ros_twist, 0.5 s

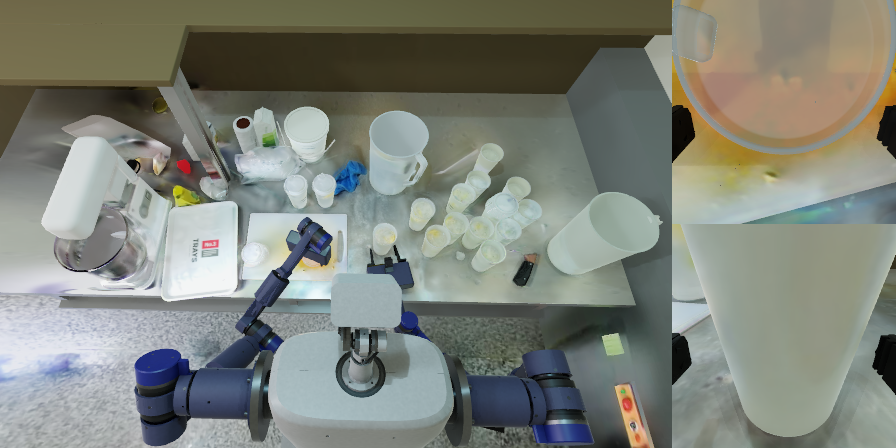R 485 -114 46, 98 18 -8, 18 -98 0, 82. L 452 149 32, -1 0 -100, -38 -93 0, 82. Camera -3 37 1286, 43 2 -90, 2 -100 -1

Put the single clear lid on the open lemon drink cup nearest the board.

right_twist: {linear: {x: 0.014, y: 0.002, z: 0.000}, angular: {x: 0.00, y: 0.00, z: 0.00}}
right_gripper: {position: 0.082}
left_twist: {linear: {x: 0.012, y: -0.002, z: -0.002}, angular: {x: 0.00, y: 0.00, z: 0.00}}
left_gripper: {position: 0.082}
